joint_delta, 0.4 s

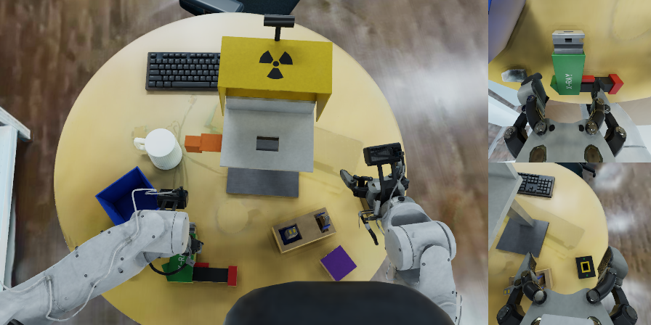R joints -88 -74 91 -127 -75 1 65, 460 -250 196, 82 10 -57, 14 -99 2, 120. L joints 44 -41 -27 -116 31 54 -85, 298 195 79, 1 0 -100, -7 -100 0, 86. Camera 182 41 1030, 33 -1 -94, -2 -100 0

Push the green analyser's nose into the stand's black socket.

L501491542538457492575501
